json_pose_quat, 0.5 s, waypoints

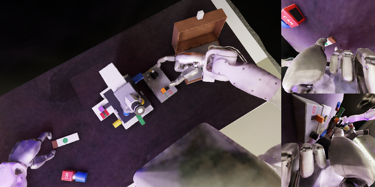R 401 -185 94, -8 86 -50, -93 12 36, 88, tips -68 -43 199, -68 -144 199, -28 -76 100, -9 -79 93, 10 -87 83. L 424 359 33, -6 -25 -97, 97 -24 0, 47, tips -55 68 199, -53 124 199, -23 75 103, -3 77 97, 16 85 87. Camera 247 38 952, 17 -11 -98, -54 -84 0
{"right": {"position": [0.401, -0.185, 0.094], "rotation": [0.251, -0.502, 0.706, 0.431], "gripper": 0.088, "thumb": [-0.068, -0.043, 0.199], "index": [-0.068, -0.144, 0.199], "middle": [-0.028, -0.076, 0.100], "ring": [-0.009, -0.079, 0.093], "little": [0.010, -0.087, 0.083]}, "left": {"position": [0.424, 0.359, 0.033], "rotation": [0.081, 0.780, 0.613, -0.101], "gripper": 0.047, "thumb": [-0.055, 0.068, 0.199], "index": [-0.053, 0.124, 0.199], "middle": [-0.023, 0.075, 0.103], "ring": [-0.003, 0.077, 0.097], "little": [0.016, 0.085, 0.087]}}

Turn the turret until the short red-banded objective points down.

{"right": {"position": [0.346, -0.079, 0.146], "rotation": [0.377, -0.706, 0.501, 0.329], "gripper": 0.090, "thumb": [-0.068, -0.044, 0.199], "index": [-0.067, -0.143, 0.199]}, "left": {"gripper": 0.049, "index": [-0.052, 0.124, 0.199]}}
